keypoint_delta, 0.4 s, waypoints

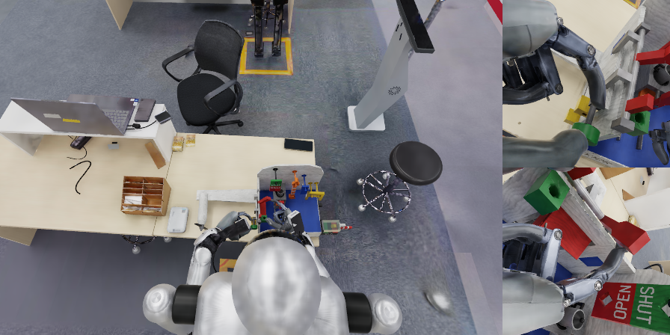R 59 1054 365, -99 -10 10, 10 2 100, 72, tips 52 100 119, 45 191 111, 15 109 55, -1 115 59, -24 114 57. L -21 1069 321, 83 56 -5, -8 3 -100, 26, tips 41 -121 90, 44 -144 128, 17 -105 64, 1 -110 63, -23 -110 63. Camera 1316, -1 88 47, 100 1 0

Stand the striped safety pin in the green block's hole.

R506506500500498495501499505t500501500i500499500r500500500 L500500500499501496500500505t500500499i500501500
